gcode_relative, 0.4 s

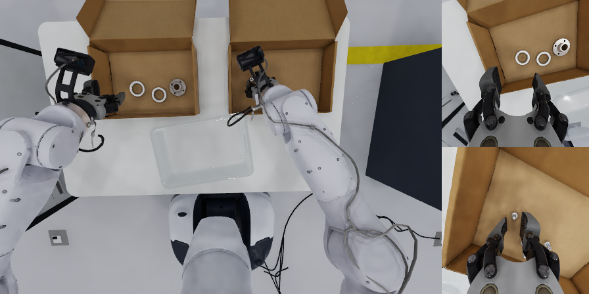R 623 -142 32, 41 18 -89, 39 -92 0, 24. L 595 265 138, 43 -11 -90, -26 -97 0, 62. Camera 546 -31 710, -19 0 -98, -3 -100 1

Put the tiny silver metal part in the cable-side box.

T1 G91 G1 X0.1 Y0.8 Z22.3 A0.0 B0.0 C0.0 S24.6
T2 G91 G1 X0.0 Y0.0 Z0.0 A0.0 B0.0 C0.0 S61.8
